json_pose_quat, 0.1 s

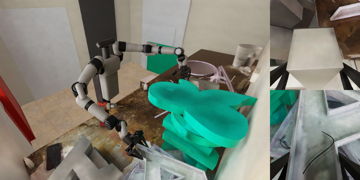R 612 -399 127, 89 6 -44, 9 -100 5, 68. L 614 315 243, 46 10 -88, -14 99 4, 78. Camera 793 -752 804, -47 68 -56, 83 56 0
{"right": {"position": [0.612, -0.399, 0.127], "rotation": [0.003, -0.848, -0.048, -0.528], "gripper": 0.068}, "left": {"position": [0.614, 0.315, 0.243], "rotation": [0.240, -0.064, 0.968, 0.034], "gripper": 0.078}}

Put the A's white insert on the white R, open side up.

{"right": {"position": [0.611, -0.400, 0.124], "rotation": [-0.001, -0.848, -0.046, -0.529], "gripper": 0.027}, "left": {"position": [0.617, 0.315, 0.237], "rotation": [0.245, -0.067, 0.967, 0.033]}}
